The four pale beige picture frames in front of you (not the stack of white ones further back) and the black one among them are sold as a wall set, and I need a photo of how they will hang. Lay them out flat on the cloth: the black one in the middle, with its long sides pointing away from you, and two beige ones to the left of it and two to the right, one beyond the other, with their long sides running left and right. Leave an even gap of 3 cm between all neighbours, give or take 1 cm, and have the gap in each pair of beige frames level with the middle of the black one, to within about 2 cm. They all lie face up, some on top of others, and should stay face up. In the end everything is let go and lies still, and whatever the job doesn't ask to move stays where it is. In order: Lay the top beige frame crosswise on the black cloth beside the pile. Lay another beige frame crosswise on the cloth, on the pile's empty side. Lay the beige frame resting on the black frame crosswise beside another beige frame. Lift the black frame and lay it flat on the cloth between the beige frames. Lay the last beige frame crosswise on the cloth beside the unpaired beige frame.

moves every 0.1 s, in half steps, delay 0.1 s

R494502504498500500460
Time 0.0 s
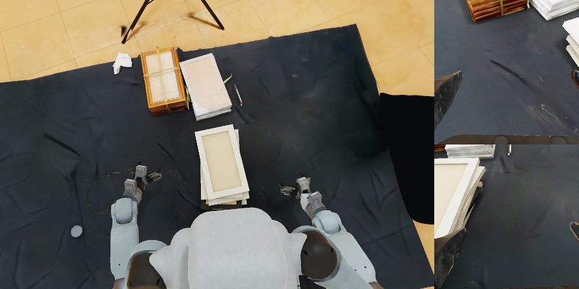C573 R580822311468558575593504536102e624729182 L418824325514560579599499483101e423762178

R487504507496500500460
R458512527486502497460
R430522543476504494478
R393520564472502496491
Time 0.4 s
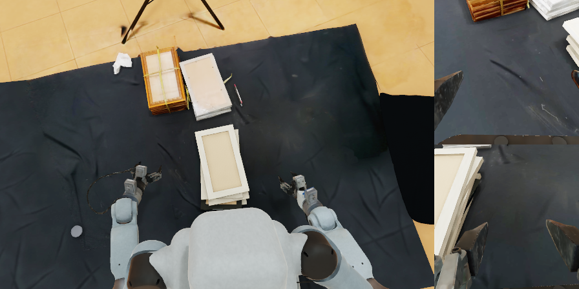C573 R574826314472567569594505533055e623736189 L418824325514560579599499483101e423762178

R378524575466502495500
R367524584464504495500
R367520588466504495500e538554766
R377532581465498489500e529512803
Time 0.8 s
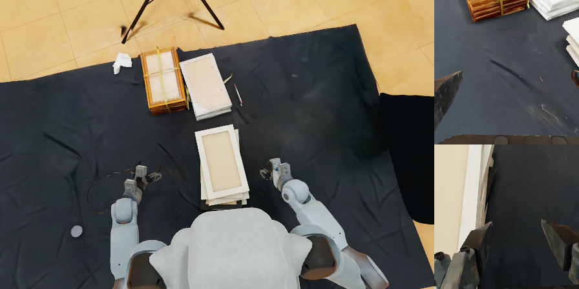C573 R550833327477584549596511526052e620755219 L418824325514560579599499483101e423762178

R380540579461498487500e473504793
R394536578463500487500e436500752
R406530579469502486500e417492712
R447512560485500489500
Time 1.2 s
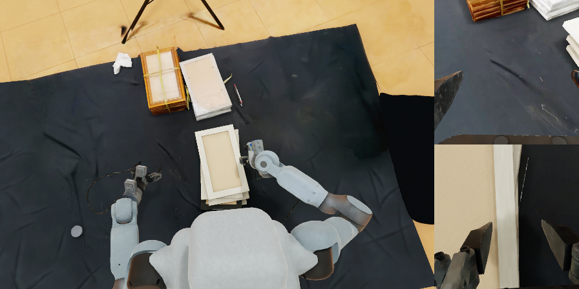C573 R528840339482595526597512522052e616757260 L418824325514560579599499483101e423762178

R482508531494500494500
R499508510
R496502502e503486516
Re507484515
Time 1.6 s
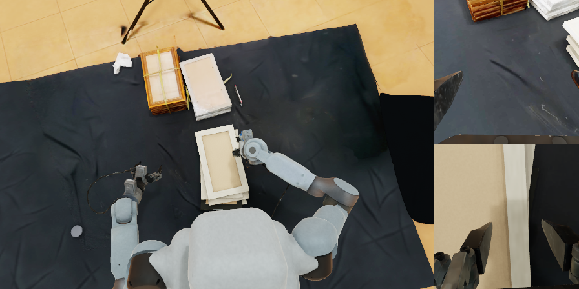C573 R525842342484596523597511522052e610756273 L418824325514560579599499483101e423762178

R504500502
R500500502
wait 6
R500510500
R500522500
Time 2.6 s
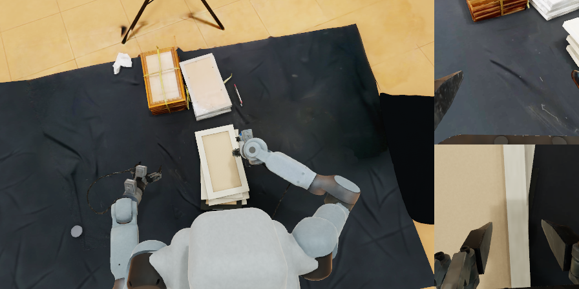C573 R525842343484596524597510522052e610754275 L418824325514560579599499483101e423762178

R500556498e497492516
R500588496e490494519
R508588497
R508572499
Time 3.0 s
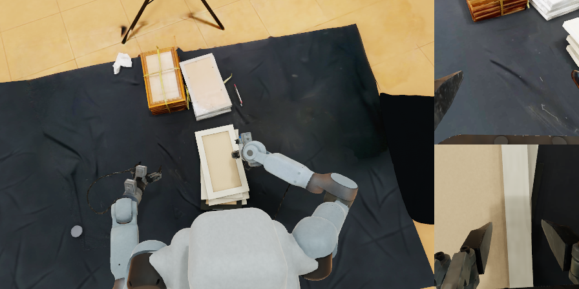C573 R525855343484596524597511522052e609754277 L418824325514560579599499483101e423762178

R502544498e493492517
R502526494e500482524
R502510502
R506506502
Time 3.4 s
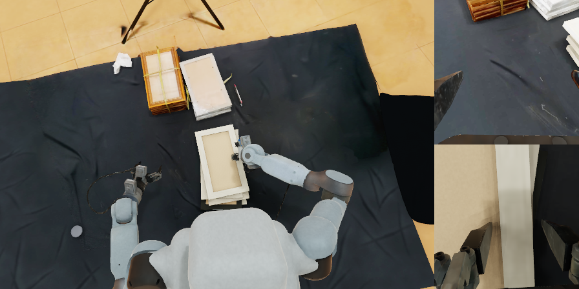C573 R525861343484596523597510522052e607753280 L418824325514560579599499483101e423762178

R504504500500500500460
R502504498500500500460e503490510
R508506499500500498460e503490508
R508508495498500498473
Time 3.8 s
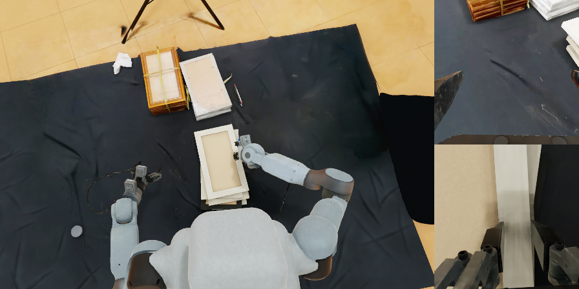C573 R524861343483596524597511522028e607752281 L418824325514560579599499483101e423762178

R508508495498500498473
R508508495498500498473
R508508495
R508506495
R508506495
R508508495
R508508495
R508506495
R508506495
R508506495
R508506495
R508506495
R508506495
R508506495
R508506495
R508500495
R508494495
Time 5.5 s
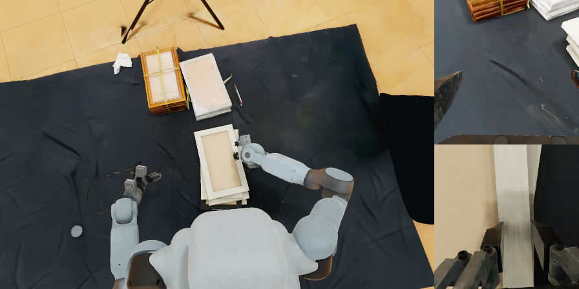C573 R524861343484596524597511522028e608751281 L418824325514560579599499483101e423762178

R510474495
R506454498500502500490e523468514
R516454501502514504490e530466506
R528462504506524504490
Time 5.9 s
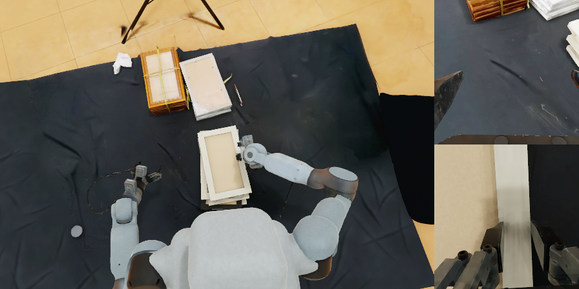C573 R529856342486596523598510518028e612748280 L418824325514560579599499483101e423762178

R559482489502538502490
R572490481500548502490
R576490482502554502490
R574490482502556502490
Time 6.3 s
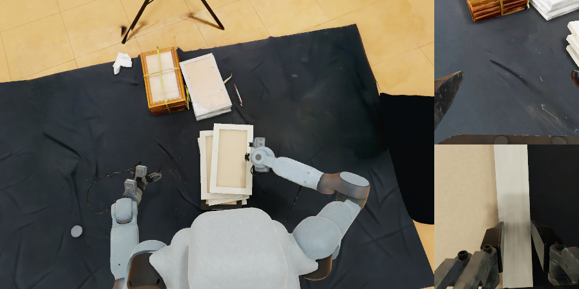C573 R546855338496596527598509485028e619746274 L418824325514560579599499483101e423762178

R566490481502554504490
R565490485502554504490
R563490489502556502490e515508459
R559492493502556502490e509512461
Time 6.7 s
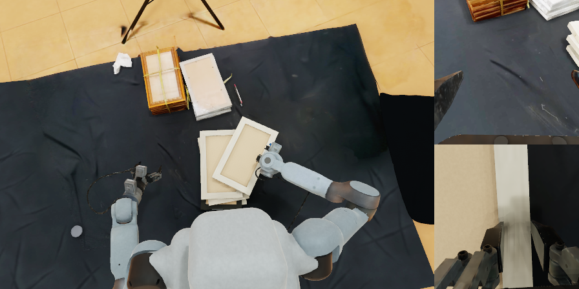C573 R562855334507596527585508448028e624746266 L418824325514560579599499483101e423762178

R552492496502556502490
R554490498502556502490
R552490506504556502490
R552492508504556500490
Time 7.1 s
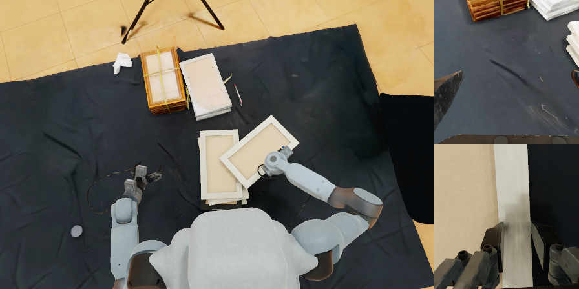C573 R573855331516596522557509418028e625748261 L418824325514560579599499483101e423762178

R547494514502556500490
R543496517502554502490
R536508523504548502490e477530490
R532522523504542500490e469536490
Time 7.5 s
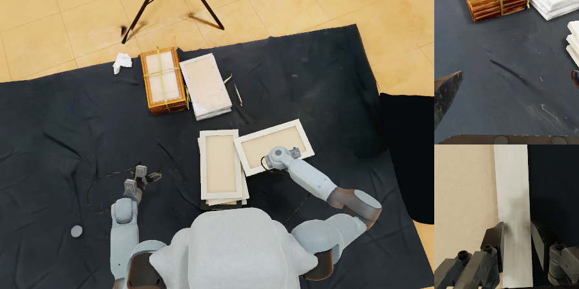C573 R584855332524596515524509403028e623751260 L418824325514560579599499483101e423762178

R517542515502528500490
R509552513502514500490
R501558510502506500490
R499560508e459540487
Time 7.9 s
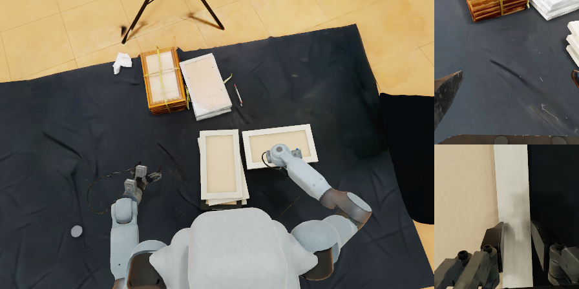C573 R586866333526596511511509401028e617758258 L418824325514560579599499483101e423762178

R497552508e461538485
R498542506
R499522510
R499508514
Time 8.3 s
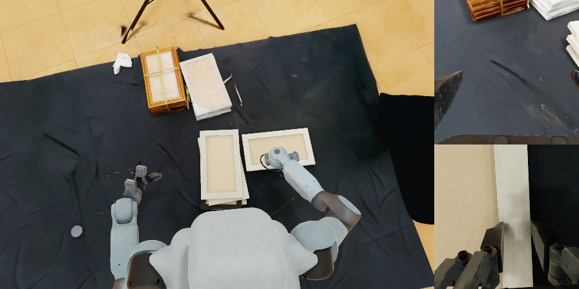C573 R587875333526596511511509401028e611763256 L418824325514560579599499483101e423762178

R497500512
R495496512e492508495
R495496510e492508493
R495496508
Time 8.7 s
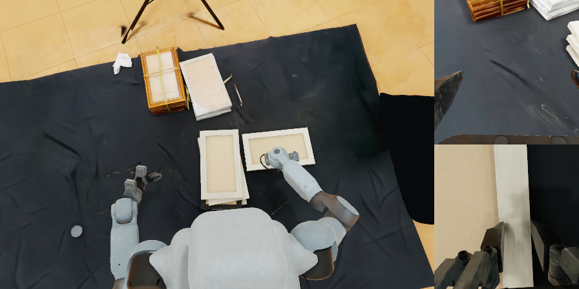C573 R587876333526596511511509401027e610764256 L418824325514560579599499483101e423762178

R495496508
R493496508
R495496508
R495496508
R496496506
R498496506
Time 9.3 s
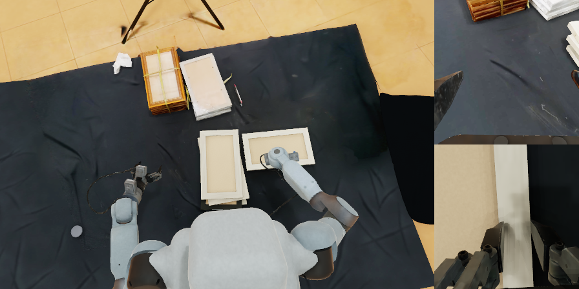C573 R586876334525596512510509401027e610764256 L418824325514560579599499483101e423762178

R500498504
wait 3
R504500504
R505500508
R504500506
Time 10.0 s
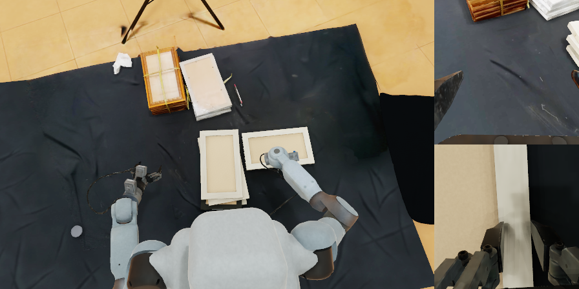C573 R587875335525596512510510401027e609764256 L418824325514560579599499483101e423762178

hold
R500502498500500502525
R500502498500500500525e493508491
R502502496498500500522e493508491
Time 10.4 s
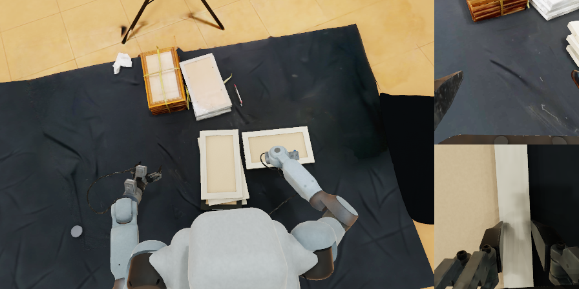C573 R587874337526596514510511401045e609764256 L418824325514560579599499483101e423762178

R495508488496500502507
R503504492
R502502496
hold
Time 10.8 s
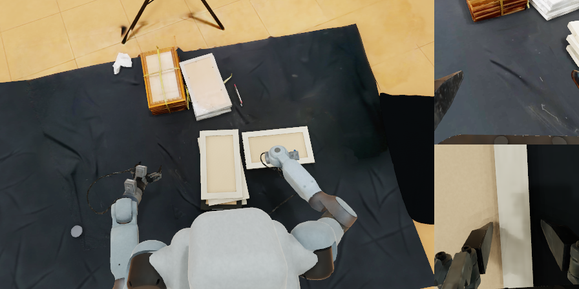C573 R586875335525596512510510401051e608765255 L418824325514560579599499483101e423762178

hold
hold
hold
hold
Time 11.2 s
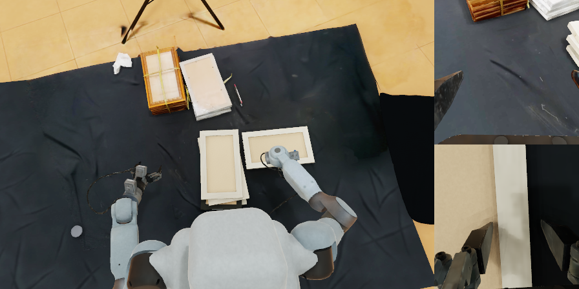C573 R587875335525596512510510401051e609765255 L418824325514560579599499483101e423762178

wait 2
R500492500 L506502500498500500460
R500482500 L512504501496498500460
R502452502 L546514508486496499460
R504426504 L577522512476496498479
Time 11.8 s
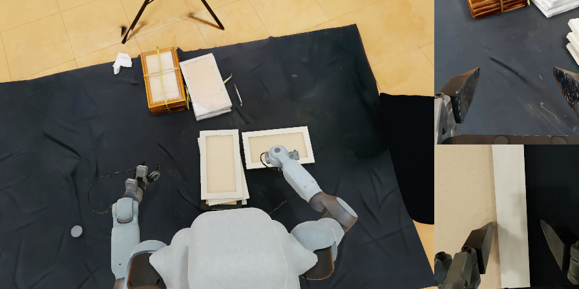C573 R586872334525596511510508401051e610764255 L420827325512565575599498486061e422763181

R493426508504490500500e527484486 L615526523470494496490
R483436509506480498500e523486486 L628530526466492497500
R472460500504466498500 L645536523462496497500e308446676
R468474502504452498500 L644554509450496502500e338448730
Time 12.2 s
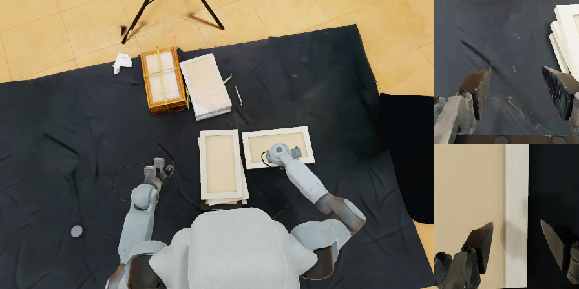C573 R584859336524596517523511403051e616760253 L441830331511576563599491494052e414765197

R462482499504446498500 L656570500442494502500e416478750
R460480499504444496500 L651574498437494505500e485500750
R458480501506444496500 L630562502445496508500e532512715
R458480501506444496500 L611544515457498507500e561516669
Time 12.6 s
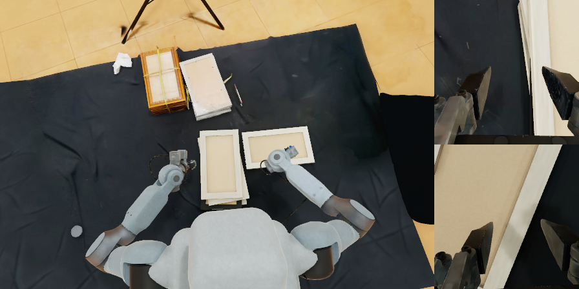C573 R577856336517594528559513420051e621756252 L469843330510594533599488503052e404763229

R462478501506444496500 L562520523482500503500
R460478501506442496500 L519512514492498501500
R460478501504442496500 L502508500e488480531
R460478501504444498500 L504500502e477472534
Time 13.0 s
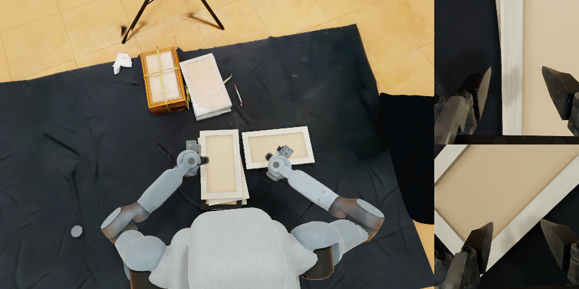C573 R569852336506593536586513451051e627750252 L478845332510597524599488506052e409764246

R462478503506444498500e518476499 L492500503
R464478501506444496500e516478499
R460480497504446496500 Le482474525
R462480499504446496500 Le475466532
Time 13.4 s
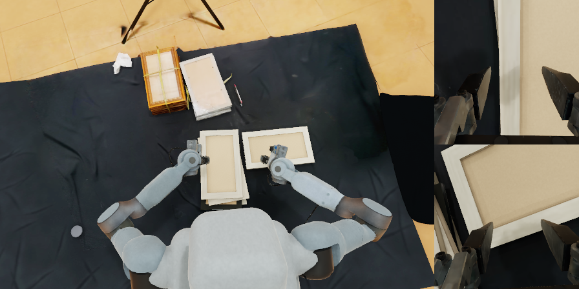C573 R561848337493592540599512490051e630745253 L478845332510597524599488506052e407761250

R468482504504454498500 L494498504
R476484502504462498500
R486490503502478498500 Le482470527
R492494501502490498500 Le479464535
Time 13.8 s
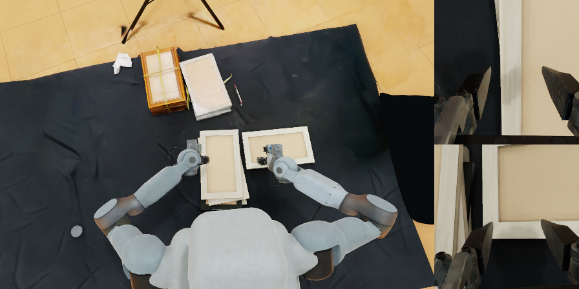C573 R555846337484591538598511517051e632741256 L478845332510597524599489505052e404757253

R496496502 L494500504
R496498500e503490508
Re503490508
hold
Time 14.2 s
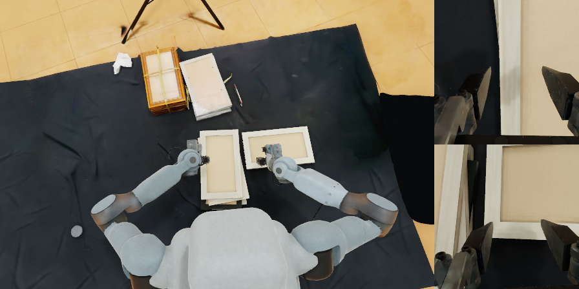C573 R555845337484591539598510519051e632740257 L478845333509597524599489505052e403755256

hold
hold
hold
hold
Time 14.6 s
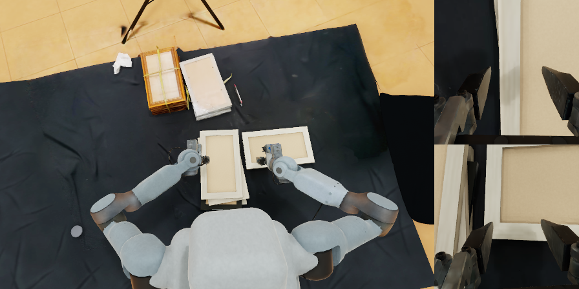C573 R555845337483591539598510519051e633740257 L478845333509597524599489505052e402754257

hold
hold
L500510500
L500520500
L498556498
